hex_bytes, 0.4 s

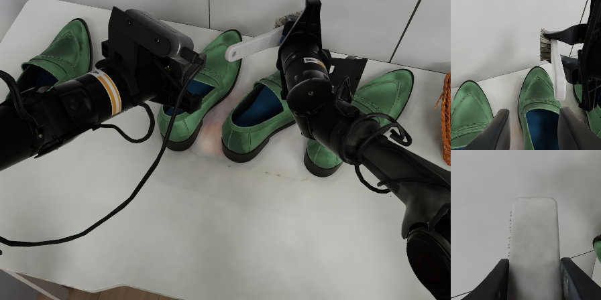R 113 561 527, 0 36 93, -15 92 -36, 31. L -51 482 408, 64 35 68, 75 -10 -65, 29. Camera 763, 0 88 48, 100 0 0

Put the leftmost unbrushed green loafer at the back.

7F686473083980F4BDFFF5A54B19C8BFA3A8855B6E
